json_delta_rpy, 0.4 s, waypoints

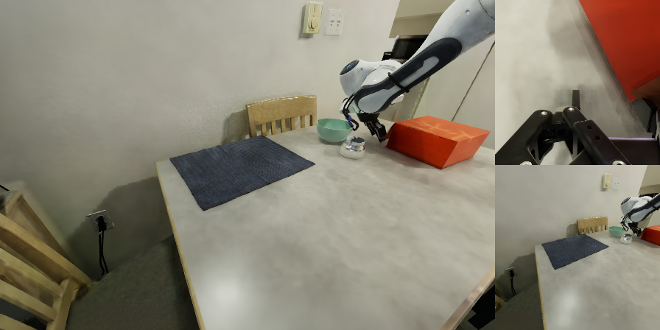R 681 -235 30, -21 -58 -79, -88 46 -10, 55. Camera 263 633 363, 75 -41 -52, -49 -87 -1

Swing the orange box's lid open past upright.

{"arm": {"position": {"x": 5.5, "y": 0.5, "z": 16.0}, "rotation": {"roll": -7.5, "pitch": -8.1, "yaw": 0.5}, "grip": 0.40}}
